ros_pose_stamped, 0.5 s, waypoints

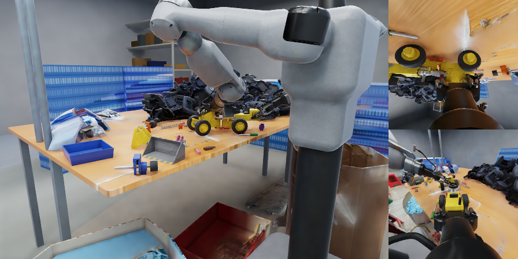R 388 -226 68, 60 62 -51, 71 -70 -1, 56. L 527 -60 84, 77 -41 -49, 46 89 -2, 78. Camera -249 853 295, 67 -71 -23, -73 -68 0
right_pose: {position: {x: 0.3878, y: -0.2262, z: 0.0682}, orientation: {x: -0.801, y: -0.334, z: -0.456, w: 0.197}}
right_gripper: {position: 0.0561}
left_pose: {position: {x: 0.5270, y: -0.0605, z: 0.0844}, orientation: {x: 0.200, y: 0.840, z: -0.129, w: 0.488}}
left_gripper: {position: 0.0778}

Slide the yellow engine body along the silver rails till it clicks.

right_pose: {position: {x: 0.3980, y: -0.2167, z: 0.0702}, orientation: {x: -0.797, y: -0.335, z: -0.463, w: 0.195}}
right_gripper: {position: 0.0154}
left_pose: {position: {x: 0.5247, y: -0.0629, z: 0.0843}, orientation: {x: 0.203, y: 0.840, z: -0.130, w: 0.486}}
left_gripper: {position: 0.0366}
